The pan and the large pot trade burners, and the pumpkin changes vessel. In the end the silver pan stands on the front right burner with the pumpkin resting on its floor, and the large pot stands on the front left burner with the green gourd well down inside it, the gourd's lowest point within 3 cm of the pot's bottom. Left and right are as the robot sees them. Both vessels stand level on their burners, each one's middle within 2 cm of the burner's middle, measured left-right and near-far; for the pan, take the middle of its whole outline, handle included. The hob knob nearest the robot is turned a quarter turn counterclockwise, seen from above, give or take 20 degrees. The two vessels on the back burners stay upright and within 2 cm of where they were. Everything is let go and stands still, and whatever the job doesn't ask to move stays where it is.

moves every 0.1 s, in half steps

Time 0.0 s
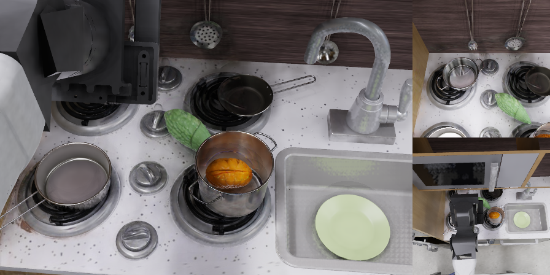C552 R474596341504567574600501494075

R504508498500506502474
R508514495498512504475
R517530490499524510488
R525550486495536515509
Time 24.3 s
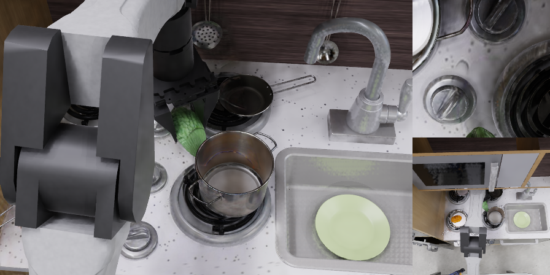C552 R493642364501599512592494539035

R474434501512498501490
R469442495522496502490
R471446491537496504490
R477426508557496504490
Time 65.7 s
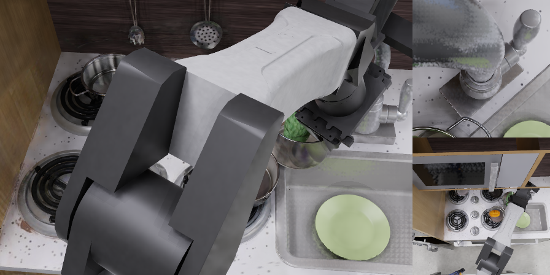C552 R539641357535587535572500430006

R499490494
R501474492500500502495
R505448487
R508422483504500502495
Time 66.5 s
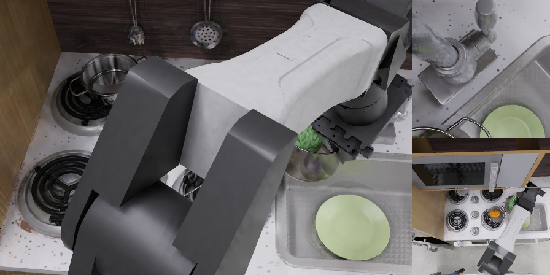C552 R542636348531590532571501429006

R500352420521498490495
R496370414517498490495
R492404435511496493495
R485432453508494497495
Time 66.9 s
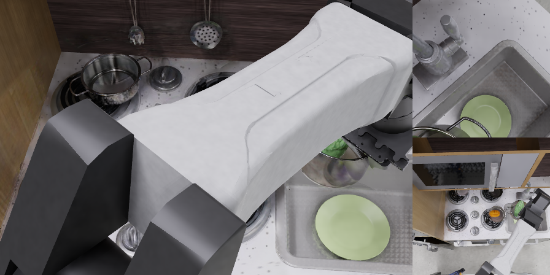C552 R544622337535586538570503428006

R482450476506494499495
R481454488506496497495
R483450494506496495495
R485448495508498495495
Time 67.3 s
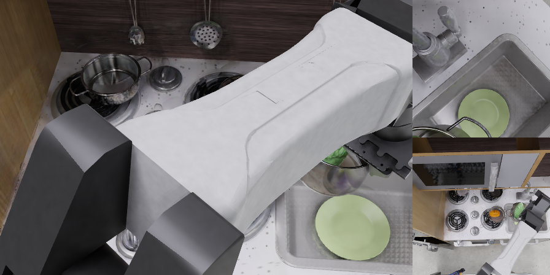C552 R544622334532587537571504430006

R485448495508498495495
R486448497508498495495
R490450497507500493495
R494458501507500493495
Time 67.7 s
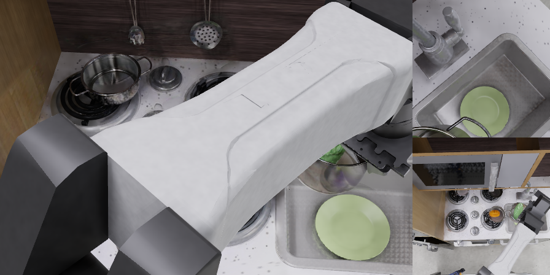C552 R542618333533586539571505430006

R500474504506500495495
R502490504
R503498506
R503498506
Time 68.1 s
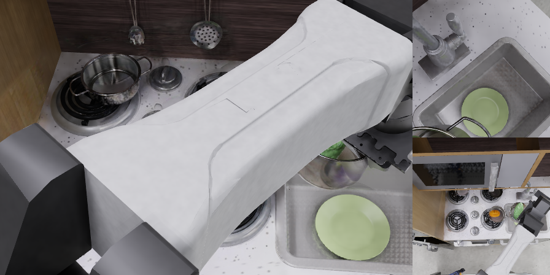C552 R542616333534585540571505430006

R505498506
R505500506
R502502504
R502504504
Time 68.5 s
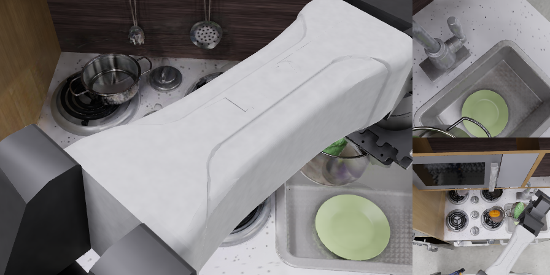C552 R542615333535585541571505430006

R500506504
R500506502
R500506502
R500506502
R484506506498496502495
R467506507498494502495
R427506515498484502495
R393506517498478502495
R363504514500474500495
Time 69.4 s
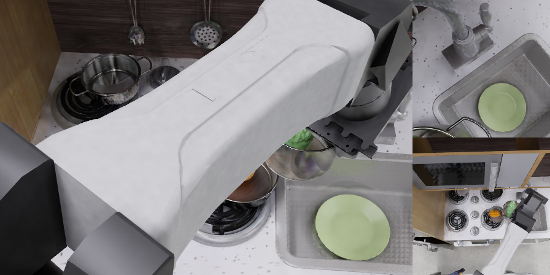C552 R531617337529586542578505438006

R355492514504474498495
R359488514506476497495
R365492515506478495495
R368506511504482498495
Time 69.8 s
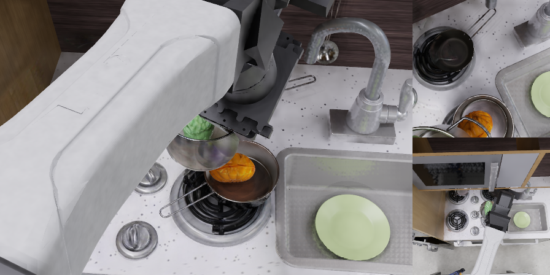C552 R505616341518586548589507455006

R370516507502484496495
R374522504504488496495
R378522504505490493495
R388530505507492493495
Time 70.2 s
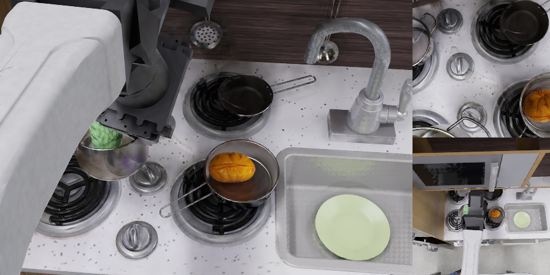C552 R480620342509587548595506470006

R396536508509494493495
R429554509510498495495
R455566510510502495495
R485570514512506495495
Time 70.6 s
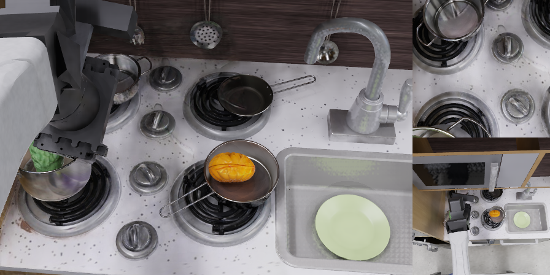C552 R465629341505587548597506478006

R500572516512506495495
R506558518512506495495
R506548518510506495495
R508532515508506495495
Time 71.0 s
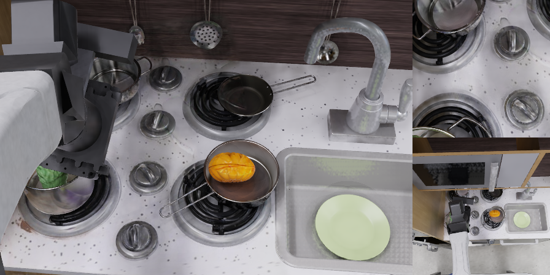C552 R464636342506586550597507478006

R509524511508506495495
R511520507506506495495
R510520501501506494495
R510520499501506494495
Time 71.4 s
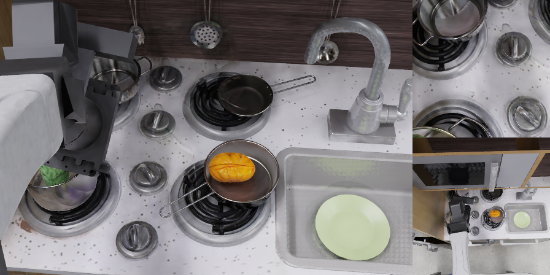C552 R464636344506585552597507478006

R510520499501506494495
R510518497500506496495
R508512497
R506510495
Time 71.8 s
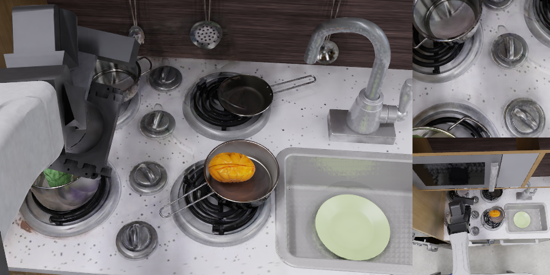C552 R465637344508584554597506476006

R503508494
R503508494
R503508494
R503508494
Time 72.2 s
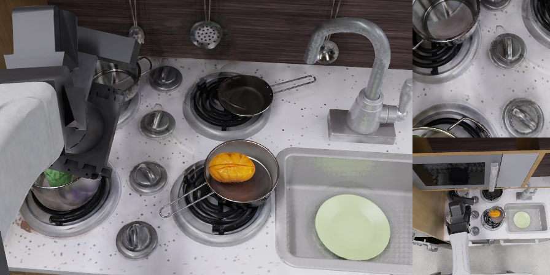C552 R465638344509584554597506475006

R501508494
R501506494
R499506494
R499506494
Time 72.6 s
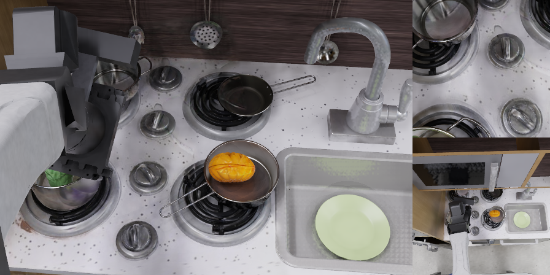C552 R466638344510584554597505475006

R499504494
R497504494
R497504494
R499504494
R499504494
R497504494
R497504494
R498504496
R500502496498498500515
R498502496498498500515
R498502496498498500514
R498490502
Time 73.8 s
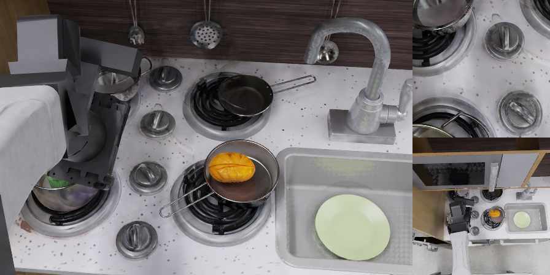C552 R466641342510586550597504475020

R499462508506500501500
R499446508506500501500
R499406506506500501500
R499368510510500501500
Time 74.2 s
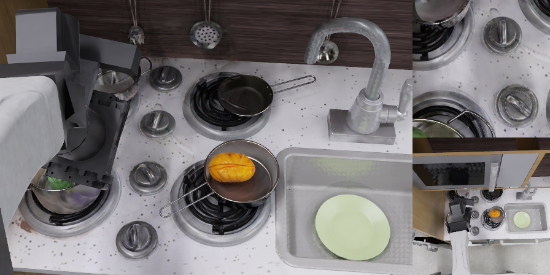C552 R466637341510588547597503474020

R511346491508494501500
R525344463504488500500
R541368424492480499500
R556392398482476498500
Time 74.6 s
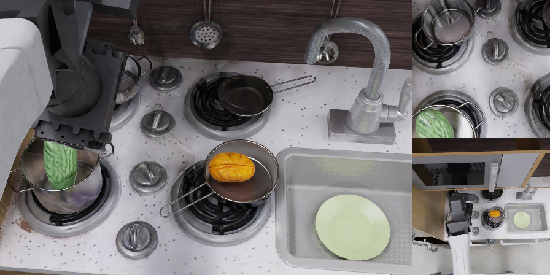C552 R469618338508588548598503479020

R552416396478474498540
R543428403480474498540
R525440427488476499540
R515446448494480501519
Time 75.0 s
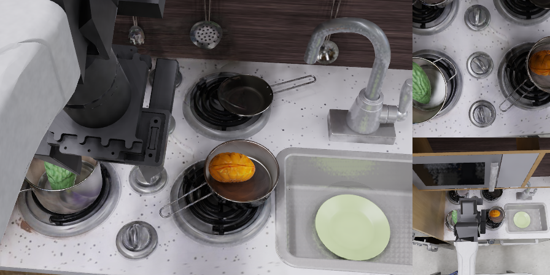C552 R477611324504594535599500488072

R507454471502486500505
R503458488508492499500
R502462498512494499500
R502462504514496501500
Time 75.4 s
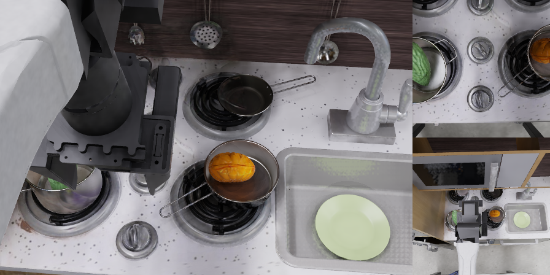C552 R477610321503595531600500492074

R503462508516498500500
R503462510516498500500
R505466510516500498500
R503478506510500499500
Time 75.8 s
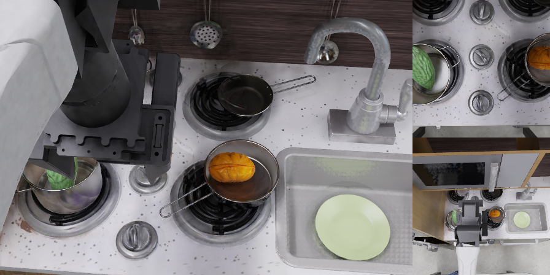C552 R477606322502593536600500493074

R502492504
hold
R500504502
R500504502
R500504502
R500504502
R500504502
R500504502
R500504502
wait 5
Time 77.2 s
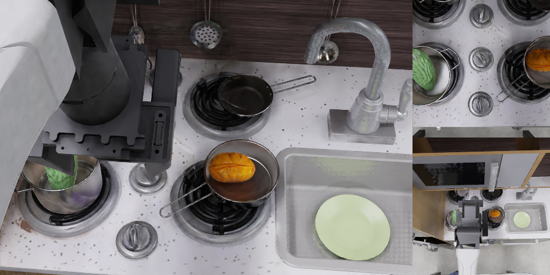C552 R477605322502593538600500493074

hold
hold
hold
hold
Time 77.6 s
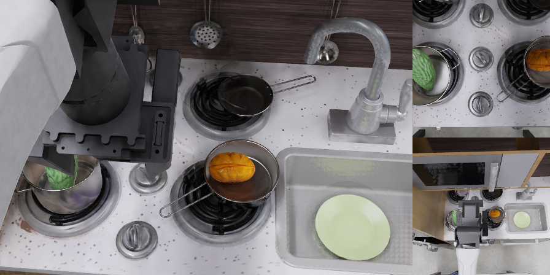C552 R477605322502593537600500493074

hold
hold
hold
hold
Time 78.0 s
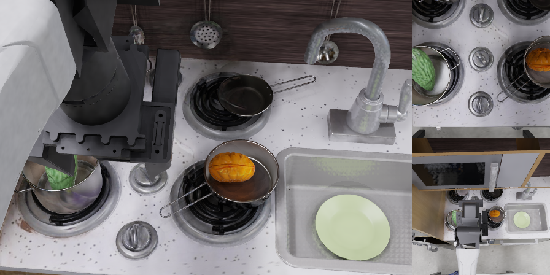C552 R477605322502593537600500493074

done
